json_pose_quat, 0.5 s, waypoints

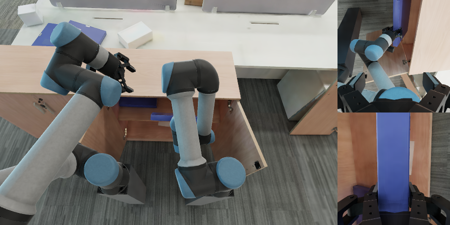R 413 -68 288, 54 -6 -84, -84 4 -54, 37. L 319 146 800, 12 -53 -84, 99 0 14, 85. Camera -150 2 1402, 48 -1 -88, 2 -100 2
{"right": {"position": [0.413, -0.068, 0.288], "rotation": [0.183, -0.660, 0.696, -0.215], "gripper": 0.037}, "left": {"position": [0.319, 0.146, 0.800], "rotation": [0.242, 0.692, 0.664, -0.146], "gripper": 0.085}}

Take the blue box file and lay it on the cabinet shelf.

{"right": {"position": [0.516, -0.120, 0.185], "rotation": [0.339, -0.589, 0.646, -0.348], "gripper": 0.000}}
